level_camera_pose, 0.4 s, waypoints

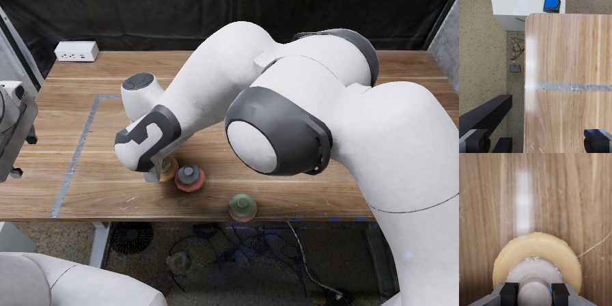R -195 735 550, 0 100 0, -1 0 100, 26. L -441 558 432, 0 100 0, -2 0 100, 77. Camera 781, 0 79 62, 100 0 0
R451684387500600500499500600026 L390639358500600500498500600077

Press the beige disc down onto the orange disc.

R451684387500600500499500600043 L390639358500600500498500600078
